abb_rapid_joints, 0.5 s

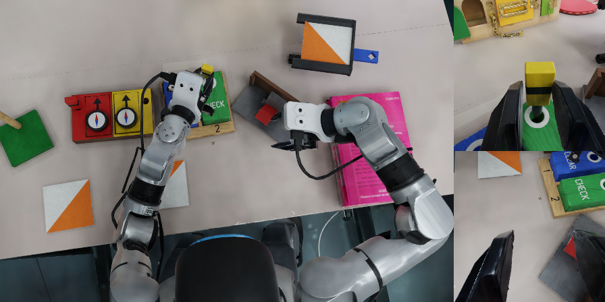R joints -62 -78 48 -2 52 21 63, 286 -114 142, 11 75 -65, 99 -12 3, 47. L joints -47 14 -17 9 -27 37 3, 437 7 102, 85 -46 -28, -47 -88 1, 22. Camera 81 0 921, 22 -2 -97, -10 -100 0
T_ROB_R: MoveAbsJ [-62.4,-78.4,48.1,-2.1,51.8,20.8,62.7], vmax, fine, tool0;
T_ROB_R: g_MoveTo 46.6;
T_ROB_L: MoveAbsJ [-46.7,13.8,-17.5,9.2,-26.7,37.1,3.2], vmax, fine, tool0;
T_ROB_L: g_MoveTo 21.8;

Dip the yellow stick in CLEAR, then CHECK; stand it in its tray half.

T_ROB_R: g_MoveTo 47.8;
T_ROB_L: MoveAbsJ [-45.3,13.0,-18.6,13.0,-25.2,32.0,2.1], vmax, fine, tool0;
T_ROB_L: g_MoveTo 7.7;
